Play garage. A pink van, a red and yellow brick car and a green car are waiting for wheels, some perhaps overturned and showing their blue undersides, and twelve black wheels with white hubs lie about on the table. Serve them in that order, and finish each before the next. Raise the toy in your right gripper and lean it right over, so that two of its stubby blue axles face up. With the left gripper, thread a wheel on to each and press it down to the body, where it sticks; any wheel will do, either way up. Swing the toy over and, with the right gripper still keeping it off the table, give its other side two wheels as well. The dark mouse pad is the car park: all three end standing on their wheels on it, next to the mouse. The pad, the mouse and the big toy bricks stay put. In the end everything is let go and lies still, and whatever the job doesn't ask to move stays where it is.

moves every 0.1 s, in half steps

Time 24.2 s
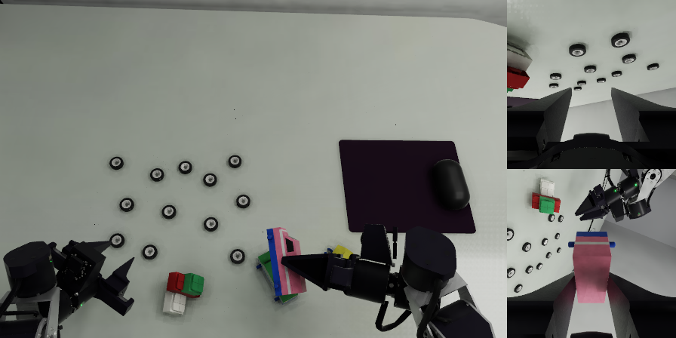C563 R511671296407521529471408474031 L443703310536566566418488557047

R508500460499496512490 L506528498484508497500
R508504468499496510490 L506526502490504497500
R508502466497494510490 L508530504492504496500
R508500464499494510490 L510534501492504496500
R507502472498496508490 L510532499492504498500
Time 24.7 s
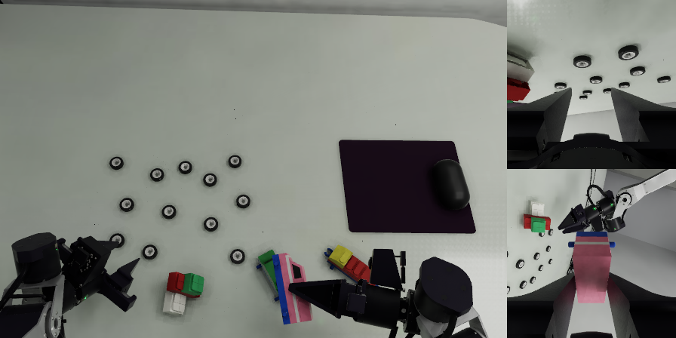C563 R513672287404513524481405476031 L444708312539569560420493560047

R505500476498496506490 L508528498492504498500
R505500480498496504490 L508524498494504498500
R505498484500496506490 L506520498494504498500
R503500486 L508518498496504498500
R503502486498498504490 L506518498496502498500
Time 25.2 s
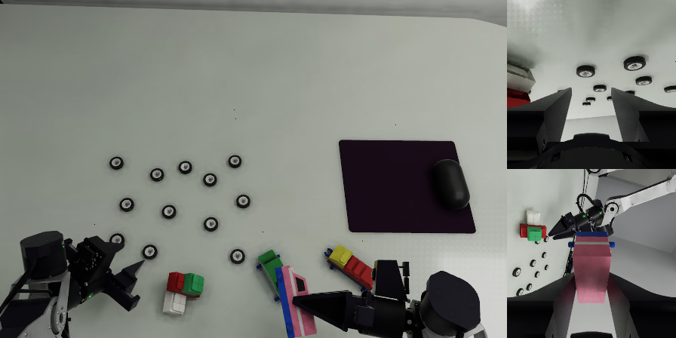C563 R514672283403510521485404477031 L445712312541571557421496562047

R503500484 L506518498
R501500490 L506514496
R502500496 L504508496
L502504498
L502504498
hold
